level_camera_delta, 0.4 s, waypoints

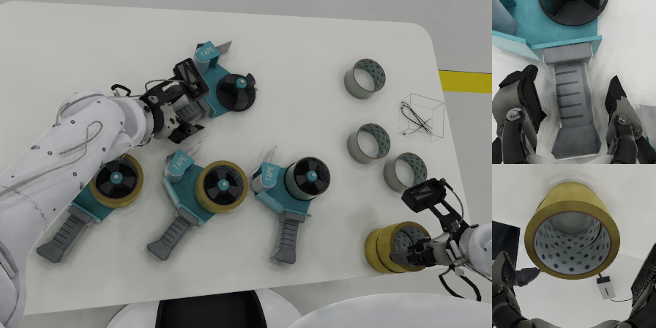R 521 744 66, -4 99 13, 92 -1 40, 119. L 89 824 322, 65 64 41, 53 1 -85, 63. Camera 848, 23 94 26, 97 -24 0

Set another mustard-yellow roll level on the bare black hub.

R496526499499499501459 L500500500500500500501
